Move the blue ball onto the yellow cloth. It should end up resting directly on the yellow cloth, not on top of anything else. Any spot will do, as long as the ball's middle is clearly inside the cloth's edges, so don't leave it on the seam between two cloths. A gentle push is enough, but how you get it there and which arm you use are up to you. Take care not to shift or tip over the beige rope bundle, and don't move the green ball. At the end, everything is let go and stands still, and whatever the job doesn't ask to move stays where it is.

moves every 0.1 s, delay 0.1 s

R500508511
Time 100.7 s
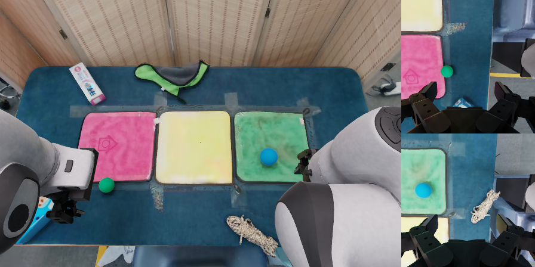C566 R557644276502600498503498400085e556558160 L432646276500600495500495400085e431558161

R501517522
R502531539
R503542551
R503551559
R504556564497500501500
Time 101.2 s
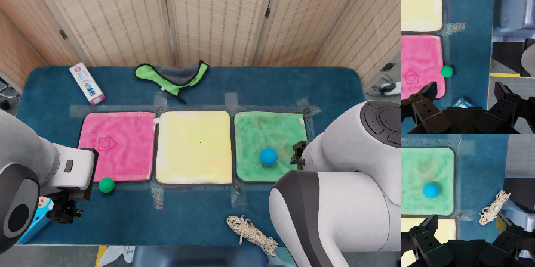C566 R557650285502600501503501400085e556555169 L432646276500600495500495400085e431558161

R505559564
R506561564
R506563560
R505565558499500501500
R505564550
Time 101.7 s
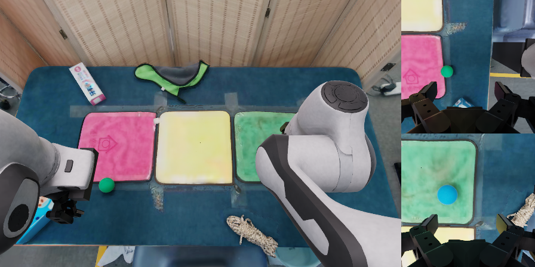C566 R557670305501600500502500400085e556551200 L432646276500600495500495400085e431558161

R504562542
R503555531
R503548524
R502537517
R502529512
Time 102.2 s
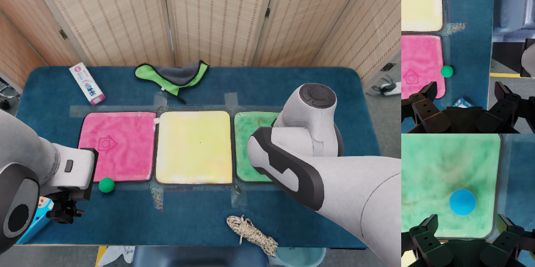C566 R558690317501600500502500400085e556556223 L432646276500600495500495400085e431558161

R502518508
R502511506
R502506505
R502504504
R502504503
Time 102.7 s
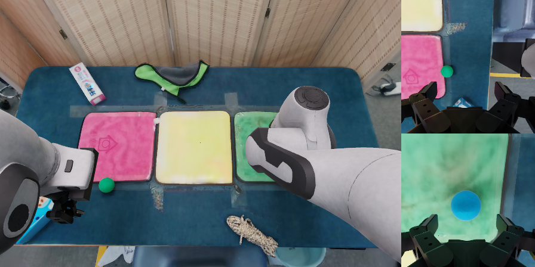C566 R558695319501600499502499400085e556558228 L432646276500600495500495400085e431558161

R502504502
R502505502
R501504502
R500503502
hold
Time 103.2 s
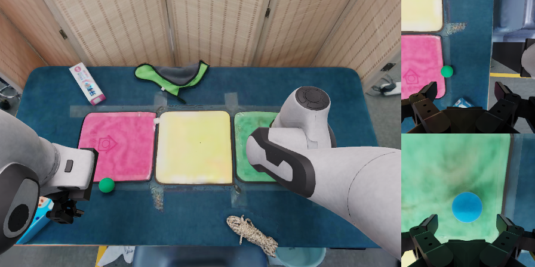C566 R558696319501600500503500400085e556559229 L432646276500600495500495400085e431558161

hold
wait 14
R501511498
R501524498
R502534498
R502542498
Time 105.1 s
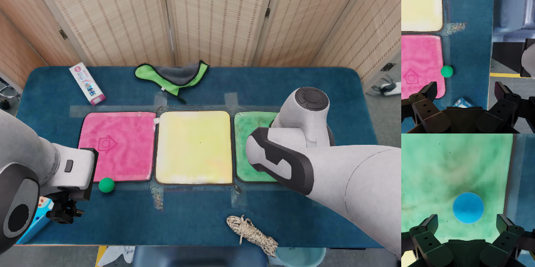C566 R558698320501600500503500400085e557560231 L432646276500600495500495400085e431558161

R502541498
R502537499
R502528500
R502520502
R502512503501500501460
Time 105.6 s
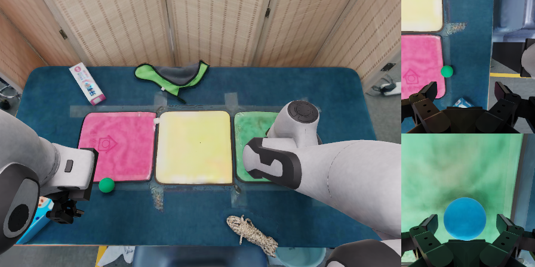C566 R558710318501600499503499400085e557564239 L432646276500600495500495400085e431558161

R502507504501500501460
R502504504501500501460
R502503503500500500460
R502503503500500500460
R502504503500500500460
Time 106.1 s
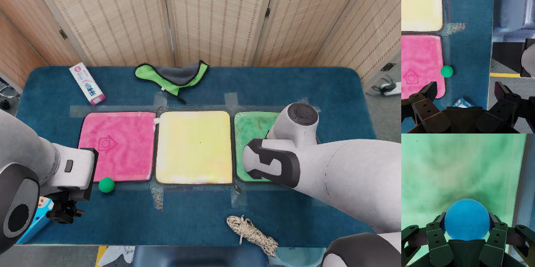C566 R558712318500600500502500400052e557565240 L432646276500600495500495400085e431558161

R502504502500500500460
R501504502500500500460
R501503502500500500460
R500503501
R500503501
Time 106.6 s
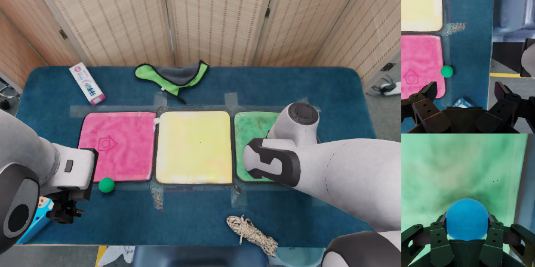C566 R559712319500600500502500400048e557565240 L432646276500600495500495400085e431558161

R500503501
R500503501
R499493501
R498484501
R492472501
R486461500
R479457498
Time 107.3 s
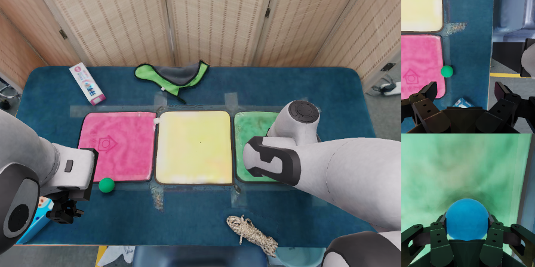C566 R558710321500600501503501400048e557565240 L432646276500600495500495400085e431558161

R474458497
R479468494
R486478491498502499490
R493486489497502499490
R497489489497502499490
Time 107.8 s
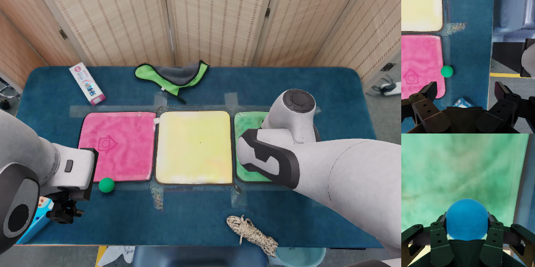C566 R552701323499600502505502400048e555562235 L432646276500600495500495400085e431558161

R498490489497502499490
R498489489497502499490
R498490491
R499491494
R500494495
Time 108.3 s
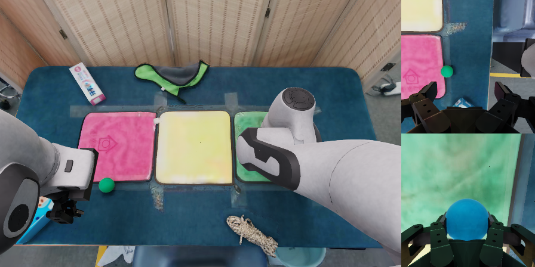C566 R551700322499600500503500400048e555561233 L432646276500600495500495400085e431558161

R501498496
R502502496
R502503498
R502503500
R501501502
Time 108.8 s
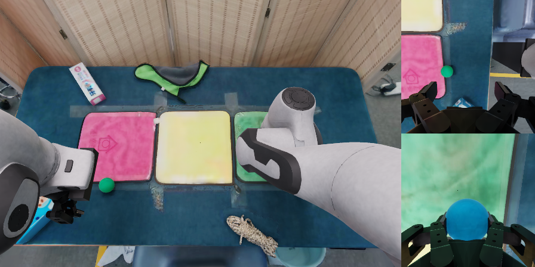C566 R551699320500600499503499400048e555560232 L432646276500600495500495400085e431558161

R500501503
R500501503
R499501503
R499501503
R499501503
R500501503
R500501503
R500501503
R500501502
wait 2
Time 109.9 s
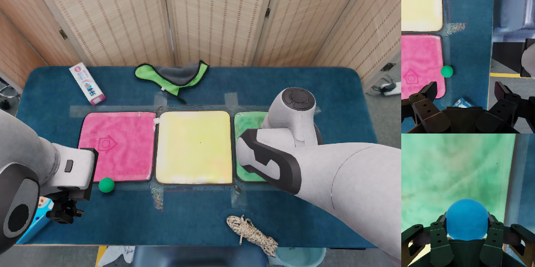C566 R551698320500600499503499400048e555560232 L432646276500600495500495400085e431558161

hold
R485499504
R471497506
R448495511
R431494514
R421495515
R419496515
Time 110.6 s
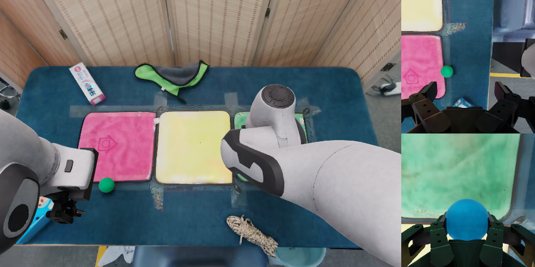C566 R537697323500600502503502400048e551561233 L432646276500600495500495400085e431558161

R422499515
R424500516497501499490
R429505516497501499490
R431510516497501499490
R445521514497500499490
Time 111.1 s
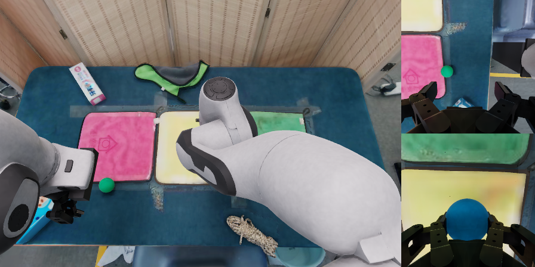C566 R506696328499600503503503400048e542565238 L432646276500600495500495400085e431558161

R457531512496500499490
R475537509496501499490
R488539507497501499490
R496532506
R498524506
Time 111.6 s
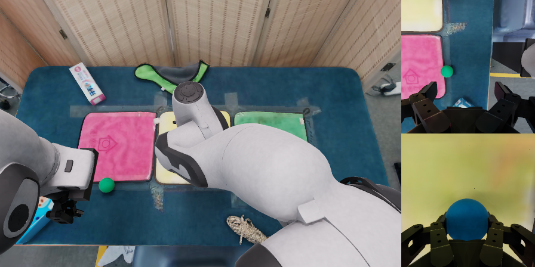C566 R492707330500600500503500400048e536573246 L432646276500600495500495400085e431558161

R499515506
R499508506
R500503506500500500537
R500502505500500500537
R500502505500500500537
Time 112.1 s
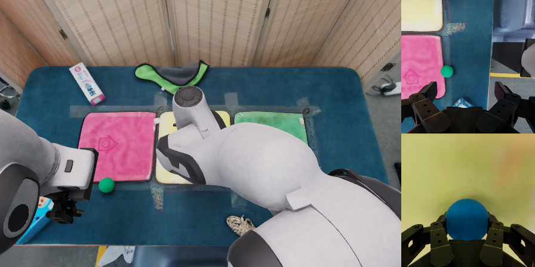C566 R492712330500600500502500400052e535576249 L432646276500600495500495400085e431558161

R500502504500500500530
R500501504500500500522
R501501503500500500513
R501500502500500500506
hold
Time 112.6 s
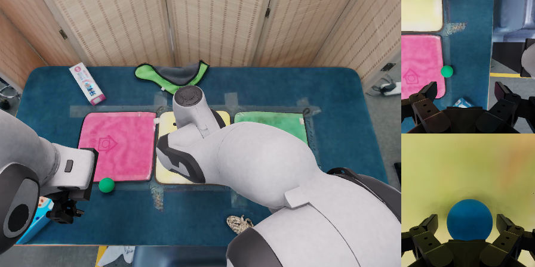C566 R492712331500600500502500400085e534577249 L432646276500600495500495400085e431558161

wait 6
R500484499
R500469499
R500446498
R501426496
R501422493
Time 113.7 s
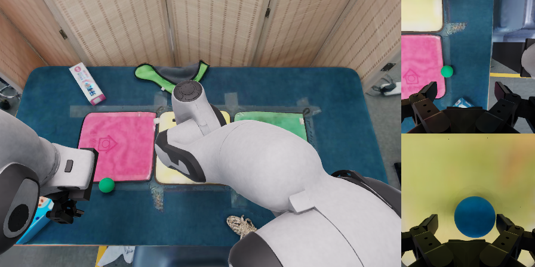C566 R492706333500600501502501400085e535575247 L432646276500600495500495400085e431558161

R501426490
R501450488
R501473487497500501500
R500491487496500501500
R500500487496500502500
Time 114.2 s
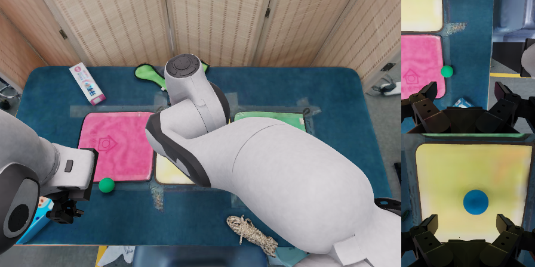C566 R492685335502600503502503400085e538566238 L432646276500600495500495400085e431558161

R500501488496500502500
R499500489496500502500
R500499491497499501500
R500498494
R500498496
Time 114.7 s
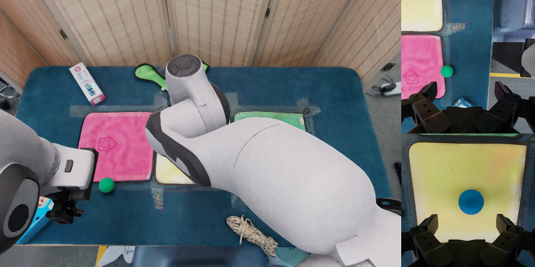C566 R492685332501600500502500400085e538566238 L432646276500600495500495400085e431558161

R501497497
R501497498
R501497499
R501498499
hold
